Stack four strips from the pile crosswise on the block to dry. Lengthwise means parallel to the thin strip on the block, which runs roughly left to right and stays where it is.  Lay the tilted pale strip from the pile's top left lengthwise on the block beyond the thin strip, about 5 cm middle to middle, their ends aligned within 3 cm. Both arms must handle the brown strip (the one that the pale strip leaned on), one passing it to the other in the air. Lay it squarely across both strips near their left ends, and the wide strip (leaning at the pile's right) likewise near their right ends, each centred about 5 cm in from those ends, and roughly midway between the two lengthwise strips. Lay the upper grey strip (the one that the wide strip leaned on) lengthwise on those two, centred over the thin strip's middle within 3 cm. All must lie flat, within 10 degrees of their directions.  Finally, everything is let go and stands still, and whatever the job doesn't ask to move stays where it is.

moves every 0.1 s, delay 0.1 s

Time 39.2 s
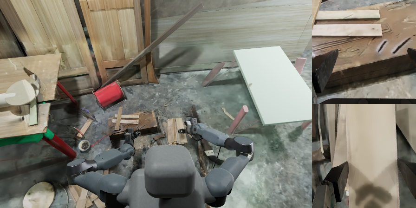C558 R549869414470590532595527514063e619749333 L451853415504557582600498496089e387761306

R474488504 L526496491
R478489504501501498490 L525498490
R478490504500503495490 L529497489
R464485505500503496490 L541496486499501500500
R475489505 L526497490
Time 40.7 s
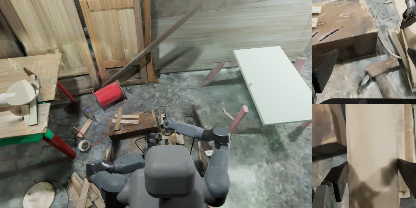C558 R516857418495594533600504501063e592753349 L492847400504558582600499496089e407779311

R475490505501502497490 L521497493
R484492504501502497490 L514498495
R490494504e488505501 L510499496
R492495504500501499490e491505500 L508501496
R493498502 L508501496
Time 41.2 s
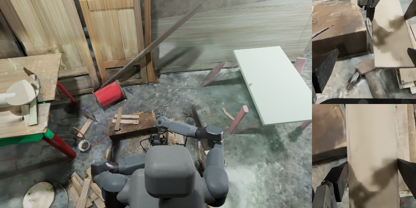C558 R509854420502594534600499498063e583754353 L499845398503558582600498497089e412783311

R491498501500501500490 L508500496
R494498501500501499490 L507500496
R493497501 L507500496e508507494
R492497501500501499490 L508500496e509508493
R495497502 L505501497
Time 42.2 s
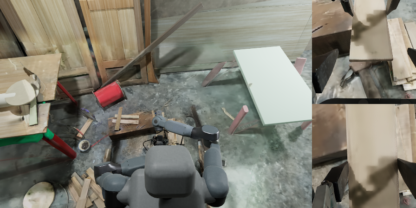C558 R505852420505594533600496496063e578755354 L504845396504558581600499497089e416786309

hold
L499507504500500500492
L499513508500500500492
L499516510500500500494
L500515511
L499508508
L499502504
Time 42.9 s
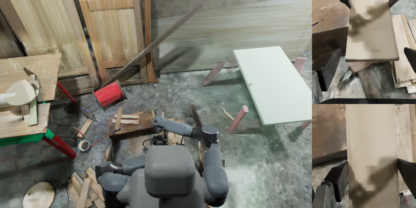C558 R505852420505594533600496496063e578755354 L504851399504558581600499497081e418786309

L501499502501501499460
L501498502501501499460
L500499501500500500460
L500499500500500500460
R500500500499500500519 L500499500500500500460
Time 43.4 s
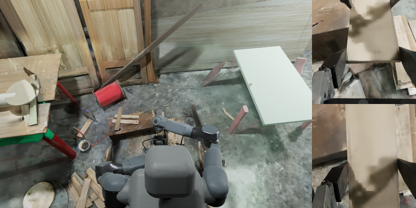C558 R505852420505594534600496496063e578755354 L504852400504558581600498496064e418786310

R500500500500500500519 L501500500500500500460
R502488496501500500517 L501500500
R505477491501500500506 L500500500
R517481493503499501500 L493501503
R529491496506498501500 L487502505
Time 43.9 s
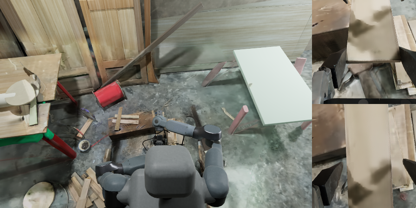C558 R506847418504594535600497496081e582754353 L503852400504558581600498496064e417786310

R533499496506498500500 L486501506
R529507491506498500482 L480501509501501499490
R529512489506498501482 L472502512e480492490
R531516486505498500486 L466504513e480492489
R527518484505498500500 L469505511
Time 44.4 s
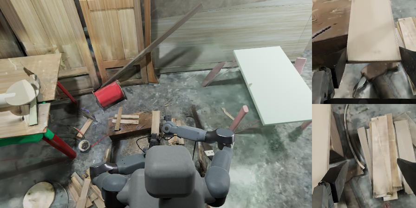C558 R522847417502589546600498499066e599753346 L493853404505557582600498495064e410783308

R522522482505498501500e522512478 L467506510
R523525480504499500500e521514476 L464506512500500499490
R514517485 L478503509
R512516486502499500500 L477502510
R516519486505498501500 L474503511
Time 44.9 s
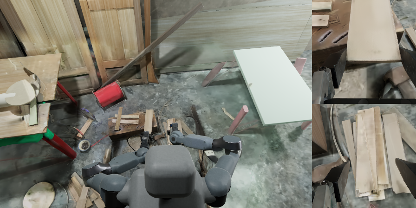C558 R531855411500584554600499501063e608757337 L479856409506558582600497495064e401778305

R524529478504499500500 L461504515
R515519484 L477502510e492496493
R513517485502499499500 L479502509501501500490e493497492
R516519487505499500500 L474506509
R524529478504499500500 L459508512
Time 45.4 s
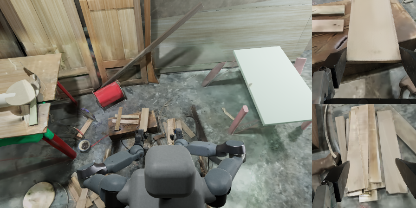C558 R538863405498579561600500503063e613759331 L467857414508557582600496493064e397774303

R517519485 L475504508
R516517487502500499500 L480501508
R514516490504499500500 L481502509500500498490
R519522483502499499500e507509483 L474503510
R517517487502500499500e505508485 L478502509
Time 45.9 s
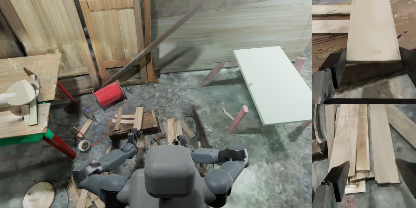C558 R545872398496575566600501505063e617762325 L454859419508557582600496493064e393771302

R512512491502500500500 L485501506
R510510494 L488500505
R510510494501500499500 L491501504
R508508495 L492501504
R507508494501500499500 L492500504
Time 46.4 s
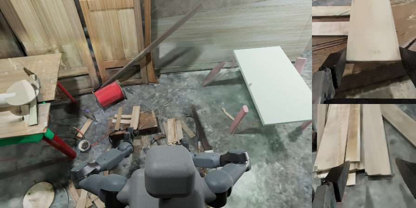C558 R549877395496572569600501505063e618764321 L448860421508557582600496493064e391769302

R507507495 L492499504501501500490
R507508494501500500500 L493500503
R507507495 L492501503e500502496
R507506496 L496500502e501503496
R504503498
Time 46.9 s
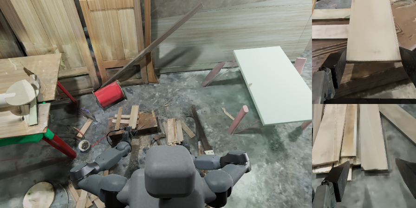C558 R551879393496571571600501505063e618765319 L445860422509556582600496492064e390769301

R503501499 L501502499
R503501499 L501502499
R503502499
R502502499
R502501499
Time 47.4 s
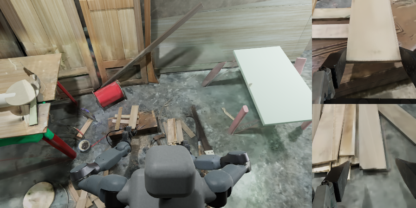C558 R552879393496571570600501505063e618765319 L445860422509556582600496492064e391769301

hold
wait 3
R500511504 L496507499
R500521509 L491514498500499500490
R501524510 L489518498
R503521509 L493518498
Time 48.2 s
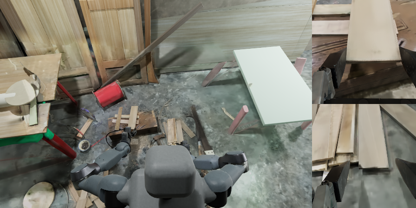C558 R551885395495571570600501506063e615767320 L443864422508556582600495493064e391770300

R502519506 L496515498
R501517504 L498513498
R501510502 L499508499
R502503501 L500503499
R501500502500500500460 L499501500500499500516
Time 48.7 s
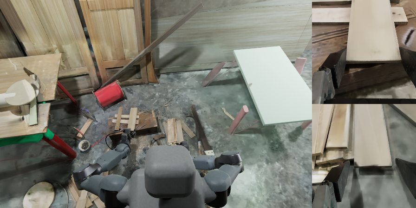C558 R552892396496571570600500506063e611772320 L441869422508556582600495493064e394772301

R500500502500500500460 L500501500500499500516
R500500502500500500460 L500501499500500500513
R500500502500500500460 L498500499
R502489501500500500460 L498488495
R504479501500500500460 L500476492
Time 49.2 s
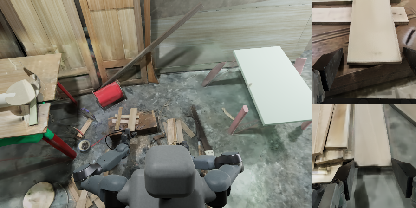C558 R552892396496571570600500506049e612771320 L441869422508557582600496494078e393772301

R501466502e520485493 L512467493496498499493
R496458501e521483492 L522464495493497498493
R485459501501499502490 L534465502492497497495
R476464500501497501490 L534473506490495498500e512509512
R476472500500496501490 L532479507491496498500e516513513
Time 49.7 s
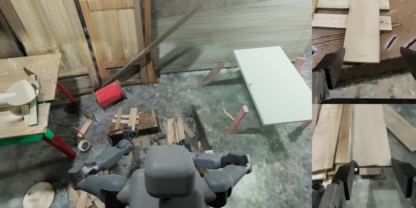C558 R552876396496571570600499506049e619764319 L447857418503567574600495501072e390768301

R473478501500496501490 L529480508492496498500
R469481501501496501490 L525482507491495499500
R463482500501495501490 L530481508491496498500
R464483499500495501490e492507504 L528482508491496498500
R464484499500495501490e491508503 L526483508491495499500
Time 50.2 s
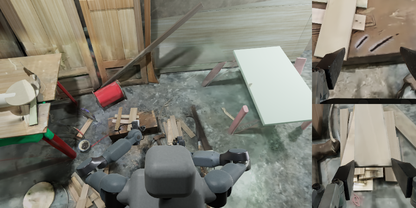C558 R539867397492571570599499512049e618763322 L460851418499579561599494509072e399773309

R464484499500495501490 L525485508491495499500
R463485499500495501490 L526487507491496499500
R463483501501495501490 L525490507490495499500e525495533
R464483500500495500490 L526491507490495499500e525490535
R465483500500495500490 L524493508491495500500
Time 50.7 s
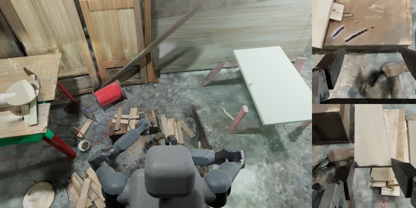C558 R522860396485571568598500521049e612766325 L474846419497590544598494519072e412776322

R466484501501496501490e487508504 L524497505491495500500
R472487500501496501490e489508502 L520499504492496500500e521487527
R478491498500497501490 L514498505494497500500e512482525
R484493499 L509499506496498501500
R487493501500498501490 L511501503496498501500
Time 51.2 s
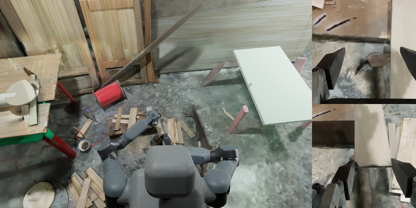C558 R508854396481571567596500528049e606769329 L487844421495596529596497528072e425770337

R490494501 L510502501496498500500e509486516
R492495501 L508500502497498500500e503481517
R492495500 L503499505498499501500
R493496500 L505500503498499501500
R493495500500499500490 L506501501497499500500
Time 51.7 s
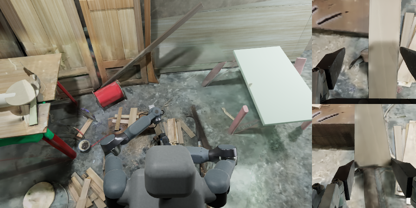C558 R504852396479572567596500529049e604769330 L491845421494597522595499531072e429765343

R493496500 L507500501497499500500e504482514
R495496501 L503499502e499479515
R496497500 L497497505
R498498500 L497499502
R498498500 L499499502
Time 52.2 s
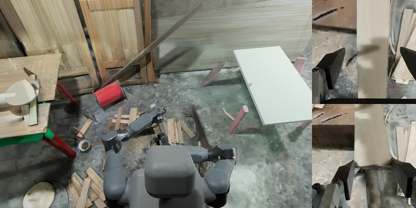C558 R502852396479572567595500530049e603769331 L494845421494598519595500532072e431760347

R498498500 L500499502
R498498500
R499498501
hold
hold
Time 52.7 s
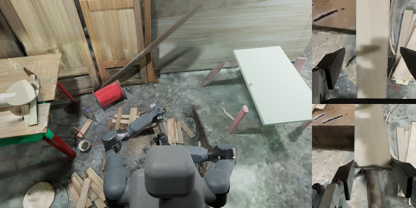C558 R502851396479572567595500530049e603769331 L494845421494598519595500532072e431760347

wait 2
L500505499500500500491
L501511498500500500491
L501515496500500500494
L500517494e498496502
L499510496e498494503
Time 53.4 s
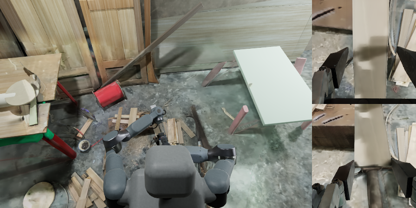C558 R502851396479572567595500530049e603769331 L495849420495598519595499532064e432761347

L495502500
L497499502500500500460
L498500501500500500460
L499500501500500500460
L499500501500500500460e499496502
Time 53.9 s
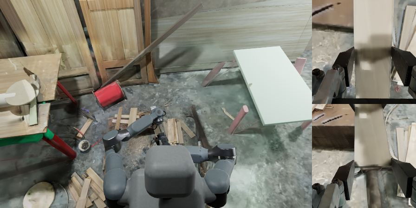C558 R502851396479572567595500530049e603769331 L494851420495598519595499531046e431760348

R499500499500499500519 L499500500500500500460
R499500499500499500519 L499500501500500500460
R502492491500500500516
R506483483500500500506 Le499491505
R507477476 L494501501500496500490e496491504
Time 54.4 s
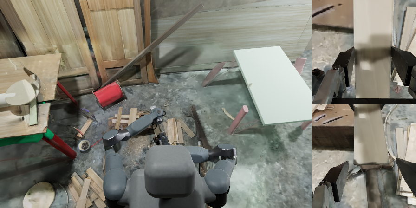C558 R502849394479571567595500530065e604769330 L494851420495598519595499531046e431759348

R507475474 L483501505501493501490
R505478476 L483502504500492500490
R504480479 L477503505500488499490
R505481479 L469505507500484498490
R503488485e507502490 L474505504500488499490
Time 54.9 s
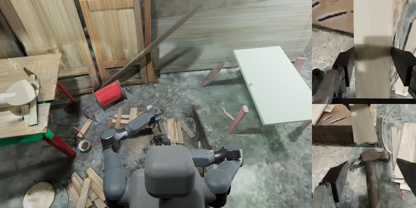C558 R506837384479571567595500530066e611766327 L486851423493598520589497545046e428757348

R500496493e503505492 L475505505500488499490
R501501498 L473505506500485498490e492496499
L474505506500487499490e492495500
L473503508501487500490
L473503508501484499490
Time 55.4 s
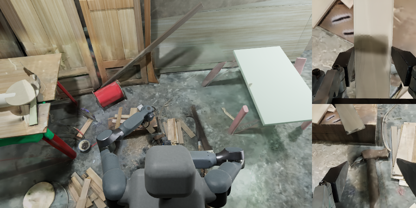C558 R506835381478571566595500531066e612766325 L473853427490598518576496565046e423757346

L475504506500488499490
L474505505500488499490
L472505508500484498490
L475504506500487498490
L474504507500487499490
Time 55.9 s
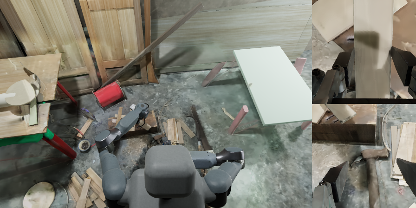C558 R507835381478572566595500531066e612766325 L459854431487598517558494581046e421757345

L471505508501484498490
L476504507501487499490
L474504506500487499490
L473505507500485498490
L475503507501487499490
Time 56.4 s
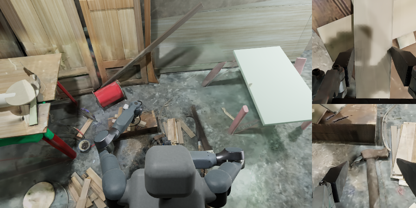C558 R507835381478572566595500531066e612766325 L447856435486598514537492593046e421757345

L478502507501489499490
L482502507501490499490
L481501507501490499490
L486501506500491499490
L491500505500494499490
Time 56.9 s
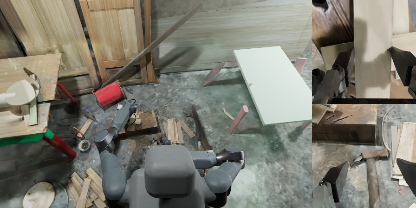C558 R507835381478572566595500531066e612766325 L436858437485598512519491598046e422757345

L493499504501496499490e504503500
L493499504501496500490e503503500
L495502501500495499490
L495502501500496499490
L493500503500496499490
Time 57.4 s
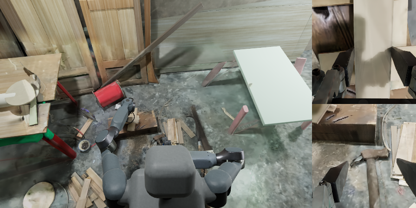C558 R507835381478572566595500531066e612766325 L432858439484598511511490599046e424757346

L493499504500496499490
L496499504501497500490
Re500504496 L499499503
Re500504496 L501499502
L502499502
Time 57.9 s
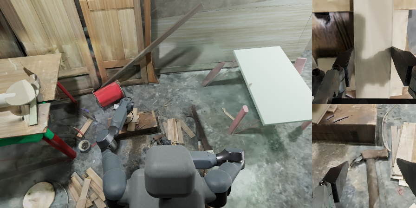C558 R506835381478571567595500531066e613767324 L429858440484598511507490599046e425757347

L502499502
L502499502
hold
hold
hold
